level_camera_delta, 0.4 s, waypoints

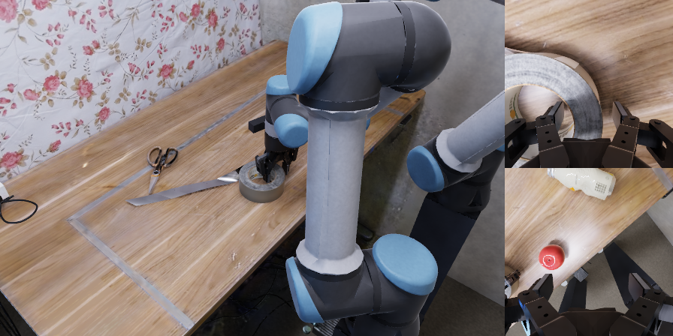R 334 528 1053, -1 100 -1, 99 1 15, 85. L 77 798 892, 0 100 0, 82 0 57, 56. Camera 824, 1 66 75, 100 -1 0

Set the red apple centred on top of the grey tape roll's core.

R496508498 L500490500500500500499
